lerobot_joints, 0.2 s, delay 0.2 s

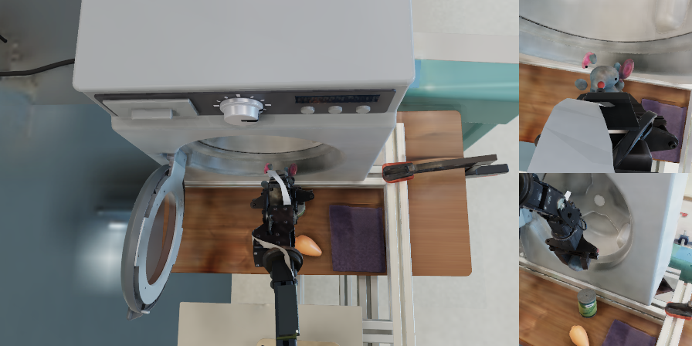R joints 7 0 39 3 30 -6, 296 42 156, 34 4 -94, 17 -98 2, 31. Camera 168 -4 927, 21 11 -97, 4 -99 -10
{"j1.pos": 6.9, "j2.pos": 0.2, "j3.pos": 39.1, "j4.pos": 3.1, "j5.pos": 30.2, "j6.pos": -5.6, "grip.pos": 64}

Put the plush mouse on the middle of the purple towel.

{"j1.pos": -2.5, "j2.pos": -0.6, "j3.pos": 46.5, "j4.pos": -0.6, "j5.pos": 28.5, "j6.pos": -3.9, "grip.pos": 25}
